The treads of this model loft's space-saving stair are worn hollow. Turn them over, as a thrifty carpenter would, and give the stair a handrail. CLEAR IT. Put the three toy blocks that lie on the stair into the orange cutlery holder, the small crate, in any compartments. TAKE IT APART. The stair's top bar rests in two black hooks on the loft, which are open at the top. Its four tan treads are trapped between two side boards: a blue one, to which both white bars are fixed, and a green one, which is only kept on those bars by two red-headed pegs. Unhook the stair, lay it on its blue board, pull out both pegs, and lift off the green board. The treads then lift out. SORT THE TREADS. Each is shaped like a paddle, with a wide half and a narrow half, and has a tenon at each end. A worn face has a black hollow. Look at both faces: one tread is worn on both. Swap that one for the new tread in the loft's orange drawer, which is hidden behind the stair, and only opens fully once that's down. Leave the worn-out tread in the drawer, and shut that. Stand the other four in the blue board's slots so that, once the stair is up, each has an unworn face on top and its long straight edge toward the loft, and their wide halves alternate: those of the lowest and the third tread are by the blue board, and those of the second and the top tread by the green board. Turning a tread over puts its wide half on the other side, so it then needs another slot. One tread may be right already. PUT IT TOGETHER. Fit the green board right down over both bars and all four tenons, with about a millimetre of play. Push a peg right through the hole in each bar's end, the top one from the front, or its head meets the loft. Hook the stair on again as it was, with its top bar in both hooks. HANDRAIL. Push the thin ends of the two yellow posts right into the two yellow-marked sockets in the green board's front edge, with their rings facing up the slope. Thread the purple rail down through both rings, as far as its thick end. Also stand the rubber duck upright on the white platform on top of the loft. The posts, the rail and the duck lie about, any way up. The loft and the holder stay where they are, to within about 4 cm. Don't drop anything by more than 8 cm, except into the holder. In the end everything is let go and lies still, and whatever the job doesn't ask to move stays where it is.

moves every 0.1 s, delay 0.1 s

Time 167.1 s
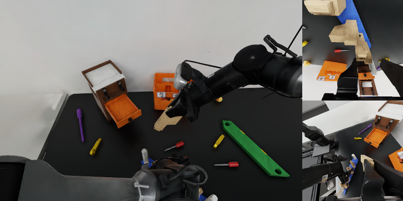C549 R507592318427568498518521596013 L501630295481586547406497467066

L505499501500500497500
L505499501500500497500
L505499500500500497500
L505500500500500497500
L505500501500500497500
L505499500500500497500
L505499500500500497500
L505499500500500497500
L505499501500500497500
L505499501500500497500
L504499500
L504499500
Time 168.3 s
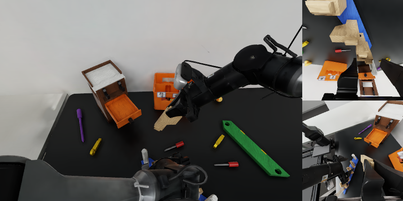C549 R507592318427568498518521596013 L502630295482586547405498468066

L504499501
L504499501
L504499500
L504499500
L504499501
L504499501
L504499501
L504499500
L504499500
L504499501500499497500
L504499501500499497500
L505499501500499497500
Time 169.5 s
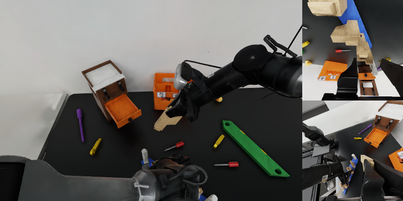C549 R507592318427568498518521596013 L502630296482586547405498468066

L504498500500499497500
L503498500
L503498500
L503498500
L503498500
L503498500
L503498500
L502499500
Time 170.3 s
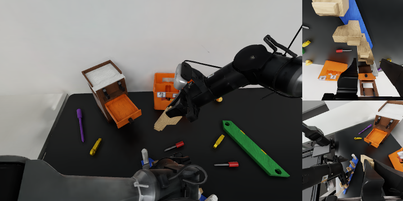C549 R508592318427568498518521596013 L502630296484587547405500467066

hold
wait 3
L500501502
L499504503
L498508505500500501500
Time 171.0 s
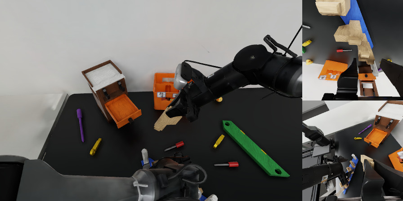C549 R508592318427568498518521596013 L503630296484587547406501467066

L497511505
L495513505
L495513505
L495513504
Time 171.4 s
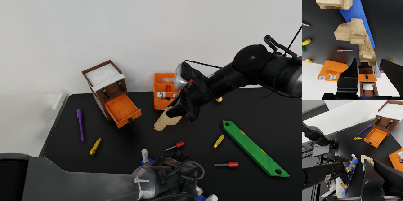C549 R508592318427568498518521596013 L503632297485587547406502466066

L495513504
L495511503
L495510503
L495510503
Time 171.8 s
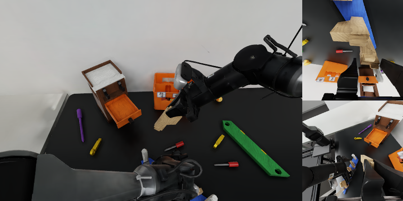C549 R508592318427568498518521596013 L502634299485587547406502466066

L496509502
L496507501500501503500
L496506500500501503500
L496505500
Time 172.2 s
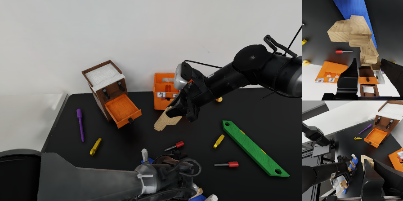C549 R508592318427568498518521596013 L502635299485587547406502466066

L496505499
L496505499
L496505500
L496505499
L496505499
L496505499
L496505499
L496505499
L497504500
L498502500
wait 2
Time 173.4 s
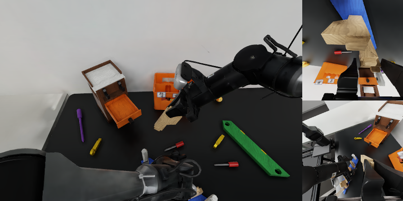C549 R508592318427568498518521596013 L501636299484587547406501467066

hold
L499500500500500501495
L499500500500500501495
L499501500500500501490
L499500500500500500490
L499500500500500500490
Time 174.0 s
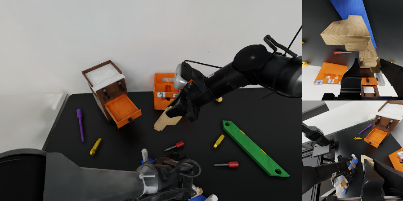C549 R508592318427568498518521596013 L501636299484587547406500467056

L499500500500500500490
L500499500500500500490
L500499500500500500490
L500499500500500500495
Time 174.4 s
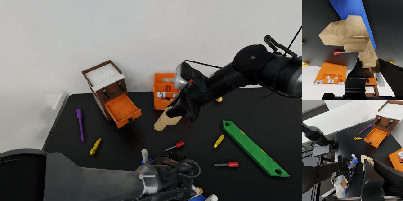C549 R508592318427568498518521596013 L501636299483587547406500467048

L500499500500500500495
R500505498501498499500 L500497500500500500495
R500510496501497497500 L500495500500500500505
R499522491503492492500 L500489500
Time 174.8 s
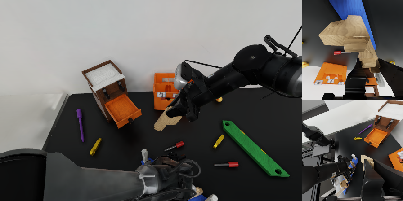C549 R508592318427568498518521596013 L501636299483587547406500467048

R499533485505488488500 L499483500
R499542481506484485500 L491478497
R500547480507483484500 L483476495
R501544483507484485500 L471479491
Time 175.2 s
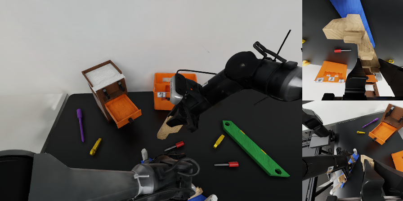C549 R508600313436576493507515599013 L500632299484586548406501467048

R502540485508484486500 L462483487499499500500
R502532488506487489500 L464487488
R502529489506487490500 L466483488500498496500
R503528489506487490500 L468478488500498493500
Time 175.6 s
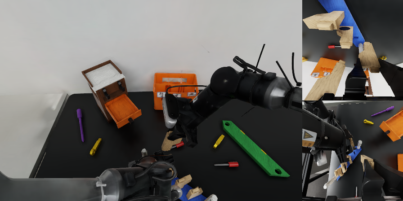C549 R509610309448585489493508599013 L490627296485587548406501467048

R503528489506487490500 L468474488500497491500
R502528488506487490500 L467475489500498488500
R501528488506486491500 L465477489499499487500
R501526489505487492500 L467481489499500487500
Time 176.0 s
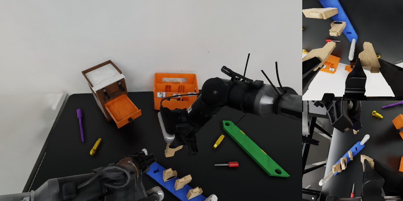C549 R510617305458590489480503598013 L478619292492587548407512465048

R493523488504489493500 L467488490501503484500
R485520487503491494500 L468493492503505482500
R485516489503493496500 L477497494503505485500
R480511491502496498500 L484497497505505487500
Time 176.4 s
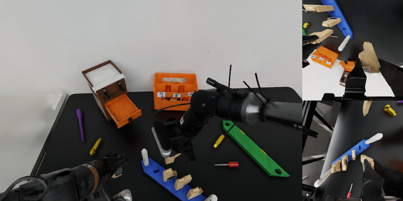C549 R508623301467593487468502595013 L465615290506587550410526466048

R477507494 L489496498507503488500
R476506496 L491496499508503489500
R479506496 L493496499507502491500
R483508498 L496496500506502493500
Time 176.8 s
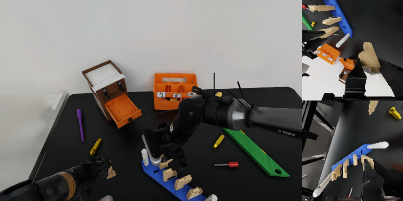C549 R502625298468594487466502594013 L460615288517582555412537471048

R487509499 L499496500505502494500
R489509499 L501496501505501495500
R490509500 L501496501505501495500
R491508500 L501495502504501496500
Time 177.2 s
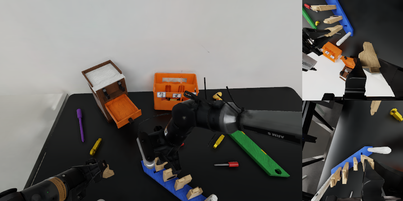C549 R499627297468594487466502594013 L458615288521579558413543474048

R492509501 L502495502503501497500
R494509501 L504495502502501497500
R495508501 L504496501501500497500
R495506500 L504496501501500497500
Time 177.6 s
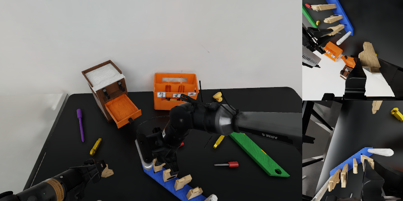C549 R498629297468594488467501594013 L457615288522577559414544475048

R496505499 L504496501501500497500
R497504499 L504496501501500497500
R497504499 L504496502502500497500
R497504499 L504496502502500497500
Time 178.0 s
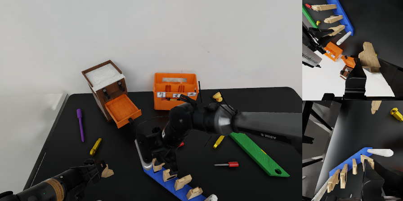C549 R498629297468594488467501594013 L457615288522577559414544475048

R497504499 L504496502502500497500
R497504499 L504495502501500497500
R497504499 L504495502
R498502499 L504495502
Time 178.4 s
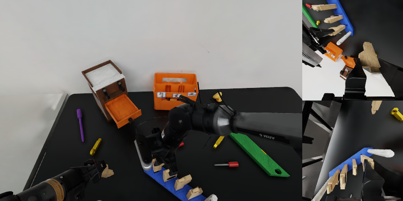C549 R498630297468594488467501594013 L457615288522577559414544475048

L504495502502500498500
L504495502502500497500
L504495502502500497500
L503495502
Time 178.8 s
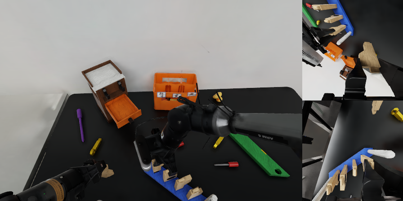C549 R497630297468594488466501594013 L457615288522577559414544474048

L504496502
R500501500 L504496502
R500502500 L504496502
R500503500 L504496501
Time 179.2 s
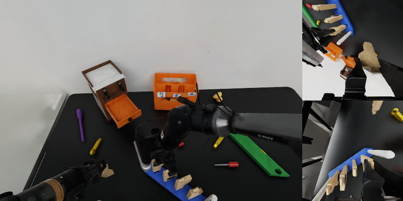C549 R497630297468594488466500594013 L457615288522577560414544475048

R500504500 L504496501
R500505500500500501500 L504496501
R500505500 L503496502
R500504499 L503496501
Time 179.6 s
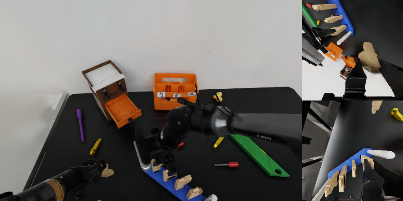C549 R497631297468594489466499594013 L457615288522577560414544475048

R501503499 L504496501
R501502499 L504496501
R502502499 L503496502
R502502499 L504496502
R502501499 L504496501
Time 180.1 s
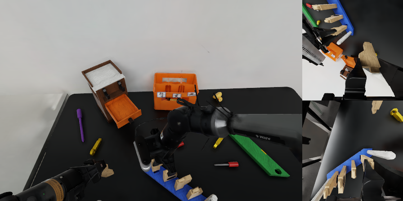C549 R497632297467594489466499594013 L457615288522577560414544475048

R501501498 L504496501
R501501498 L504496501
R501501499 L504496501
R502501499 L503496502
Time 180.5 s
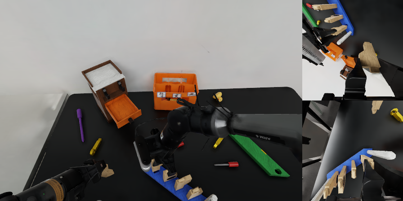C549 R497632297467594489466499594013 L457615288523577560414545475048

R502501499 L503496502
R502501499 L503496501
R501501499 L504496501
R501501499 L504496501
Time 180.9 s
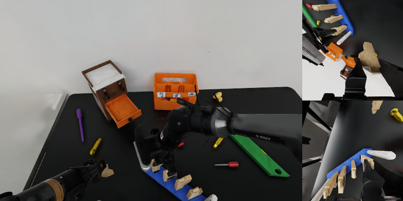C549 R497632297467594489466499594013 L457615288522577560414544475048

R501502498 L503496502
R501503498 L503496502
R502505499 L504496501
R502507499 L504496501
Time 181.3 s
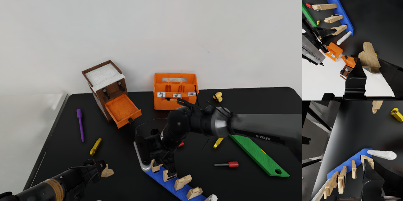C549 R497632297467594489466499594013 L457615288522577560414544475048

R502508499 L504496502
R501508499 L503496502
R501507499 L503496501
R501506500 L504496501
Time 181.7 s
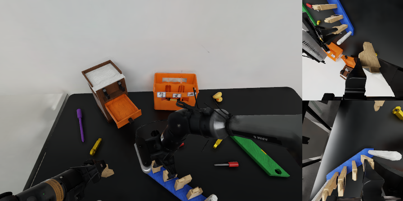C549 R497634297467594489466499594013 L457615288522577560414545475048

R501505500 L504496501
R500505499 L503496502
R500504499 L503496502
R500502499 L504496501
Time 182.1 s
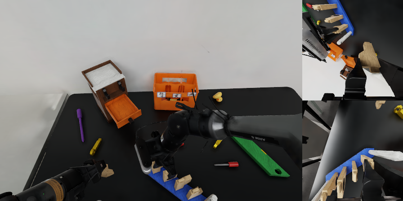C549 R497635297467594489466499594013 L457615288522577560414545475048

L504496501
L504496502
L503496502
L503496502
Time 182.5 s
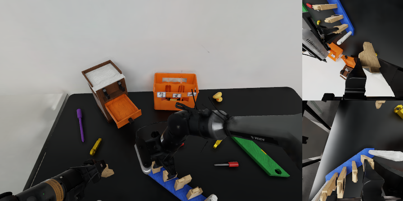C549 R497635297467594489466499594013 L457615288523577560414545475048

L504496502
L504496501
L504496501
L504496502
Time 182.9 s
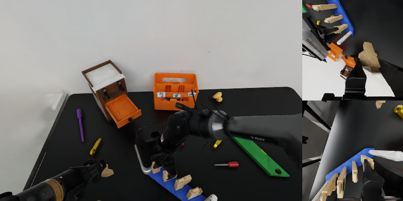C549 R497635297467594489466499594013 L457615288522577560414544475048

L504496502
L504496501
L504496501
R501501500 L504496501
R501502500 L503496502
R500504500 L503496502
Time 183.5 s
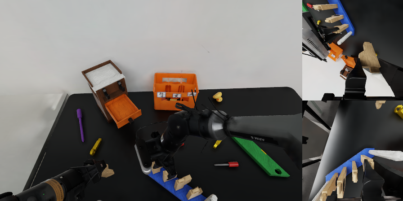C549 R497635297467594489466499594013 L457615288523577560414545475048

R500505500 L503496502
R500505500 L503496502
R500505500 L503496502
R500505500 L503496502
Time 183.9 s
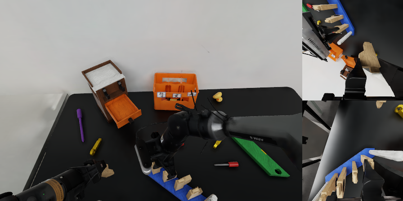C549 R497636297467594488466500594013 L457615288523577560414545475048

R501505500 L504496501
R501505500 L504496501
R500505500 L504496501
R501505500 L504496501
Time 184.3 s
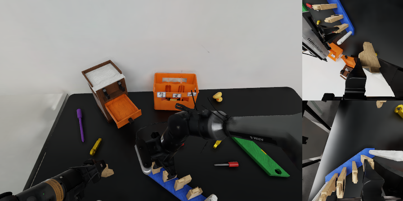C549 R497636297467594488466500594013 L457615288522577560414545475048

R501505500 L504496502
R501505501 L503496502
R501505500 L503496502
R501505500 L504496501
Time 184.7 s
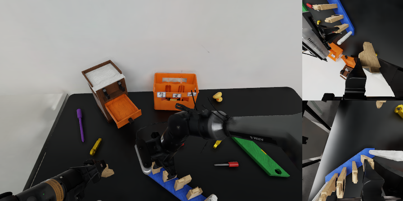C549 R497636297467594488466500594013 L457615288523577560414545475048

R501505500 L504496501
R501505500 L504496502
R501505500 L503496502
R501504500 L503496502
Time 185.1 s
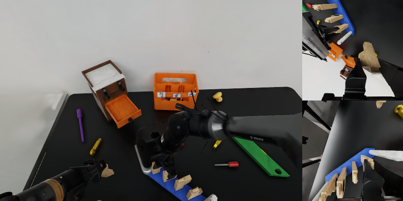C549 R497636297467594488466500594013 L457615288523577560414545475048

R501504501500499499516 L504496501
R501504501500499499516 L504496501
R501503500500499499510 L504496502
L503496502
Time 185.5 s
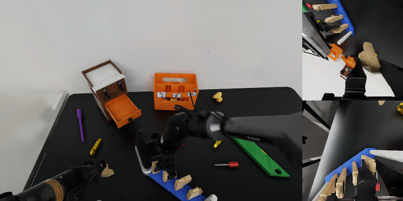C549 R497638297467594488466501594027 L457615288523577560414545475048

L503496502
L504496501
R501494501 L506492506503499496500
R503490502 L506488510505498495500
